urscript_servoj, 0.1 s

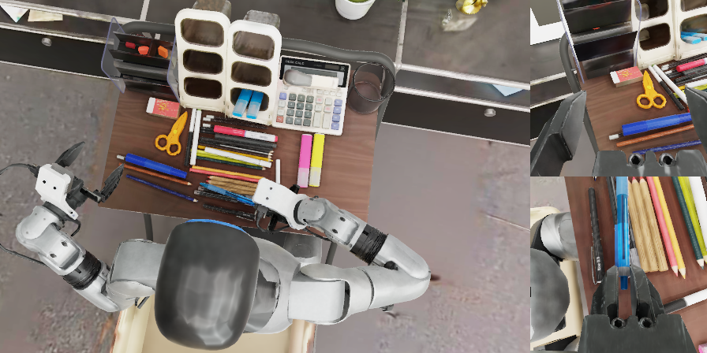R joints -20 -57 54 -39 38 36 18, 150 -22 45, 9 73 -68, 98 -19 -8, 10. L joints 19 23 72 -37 -16 49 -83, 174 282 170, 90 -33 -28, -34 -94 3, 84. Camera 46 -43 1014, 17 2 -99, 16 -99 1
servoj([-0.3417, -0.9922, 0.9457, -0.6799, 0.6574, 0.6285, 0.3074]) # right
rq_move(225) # right
servoj([0.3244, 0.3973, 1.2534, -0.6507, -0.2746, 0.8598, -1.4521]) # left
rq_move(0) # left

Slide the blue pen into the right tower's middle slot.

servoj([-0.3426, -0.8511, 0.7657, -0.6791, 0.9568, 0.7873, 0.0663]) # right
rq_move(255) # right
